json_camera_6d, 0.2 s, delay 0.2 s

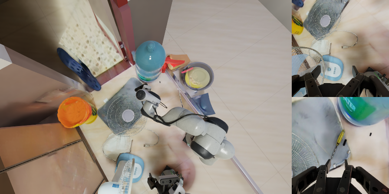R 12 -9 1059, 14 1 99, 88 -46 -13, 43. L 69 522 726, -27 -2 96, 96 11 27, 87. Camera 1191, 0 -17 -99
{"right": {"position": [0.012, -0.009, 1.059], "rotation": [-0.450, -0.890, 0.071, 0.881, -0.456, -0.126], "gripper": 0.043}, "left": {"position": [0.069, 0.522, 0.726], "rotation": [0.111, -0.994, 0.014, 0.956, 0.111, 0.270], "gripper": 0.087}}

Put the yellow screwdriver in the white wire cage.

{"right": {"position": [-0.003, -0.042, 1.094], "rotation": [-0.197, -0.968, 0.156, 0.966, -0.218, -0.137], "gripper": 0.043}, "left": {"position": [0.069, 0.522, 0.726], "rotation": [0.110, -0.994, 0.014, 0.956, 0.110, 0.272], "gripper": 0.087}}
